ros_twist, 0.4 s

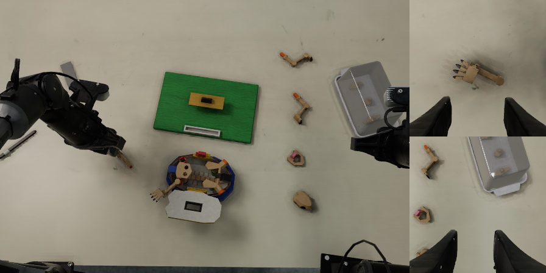R 229 -311 196, 40 -2 -92, -6 -100 0, 34. L 259 209 79, -9 -24 -97, -33 -91 26, 46. Camera 7 -7 865, 33 1 -94, 0 -100 -1

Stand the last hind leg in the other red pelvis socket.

right_twist: {linear: {x: 0.000, y: 0.000, z: 0.000}, angular: {x: 0.00, y: 0.00, z: 0.00}}
right_gripper: {position: 0.034}
left_twist: {linear: {x: 0.041, y: 0.027, z: 0.005}, angular: {x: -0.37, y: -0.35, z: -0.63}}
left_gripper: {position: 0.048}
